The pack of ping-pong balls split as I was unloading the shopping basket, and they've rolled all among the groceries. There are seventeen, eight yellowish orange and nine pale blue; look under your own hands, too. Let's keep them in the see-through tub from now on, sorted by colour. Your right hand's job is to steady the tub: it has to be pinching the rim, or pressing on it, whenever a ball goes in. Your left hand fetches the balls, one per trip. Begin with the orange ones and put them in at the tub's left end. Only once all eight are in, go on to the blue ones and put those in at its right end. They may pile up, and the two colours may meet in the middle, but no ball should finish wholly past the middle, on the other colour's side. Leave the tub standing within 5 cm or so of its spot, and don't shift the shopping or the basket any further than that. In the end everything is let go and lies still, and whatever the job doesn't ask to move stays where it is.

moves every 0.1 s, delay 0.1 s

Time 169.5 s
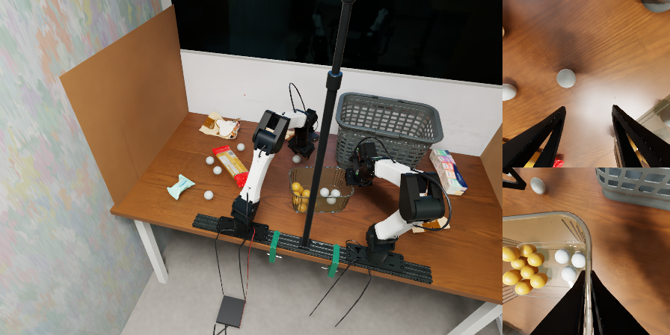C542 R601729477488585551599512503007 L559735526514597521569505428060

R500503498 L493505518502499501500
R501503498 L495503518
R501503498 L496501518
R500503498 L496499516
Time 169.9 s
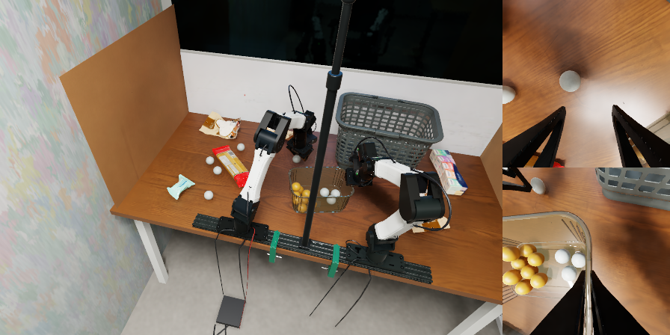C542 R601729477488585551599512503007 L558740529512597520570506429060

R500503498 L496499515
R500503498 L497499514
R501503498 L496500514
R501503498 L496501513
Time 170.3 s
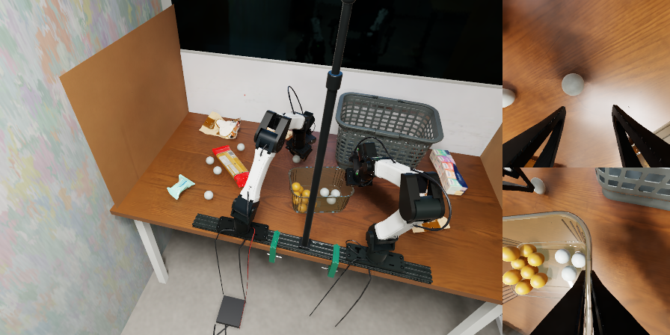C542 R601729477488585551599512503007 L558742531512597521570507429060

R500503498 L496499511
R500503498 L497497510
R500503498 L497495509
R501503498 L497495509
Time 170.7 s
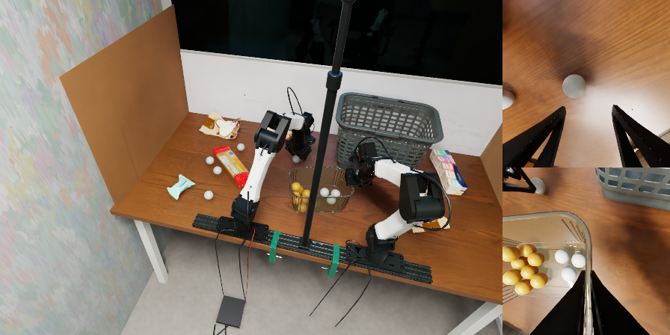C542 R601729477488585551599512503007 L557743532512597521570507429060

R501503498 L497495509
R500503498 L497495509
R500503498 L498495508
R500503498 L500496505
R501503498 L501498502
